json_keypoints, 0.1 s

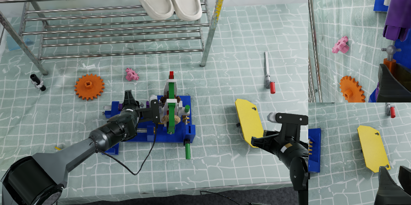R 203 -333 208, 59 -12 -79, -17 -98 2, 22. L 362 56 88, 61 -6 -79, -79 -6 -61, 15. Camera -8 -1 899, 43 -1 -90, -5 -100 -1
{"right": {"points": [132.1, -318.2, 303.1, 207.1, -312.0, 207.3, 199.8, -353.3, 208.1]}, "left": {"points": [288.1, 62.8, 182.2, 347.9, 54.9, 77.0, 375.8, 57.1, 98.6]}}

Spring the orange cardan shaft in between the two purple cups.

{"right": {"points": [132.2, -318.2, 303.0, 207.2, -311.7, 207.1, 199.8, -353.7, 208.0]}, "left": {"points": [289.0, 55.2, 181.7, 354.1, 47.1, 80.8, 370.0, 48.4, 92.9]}}
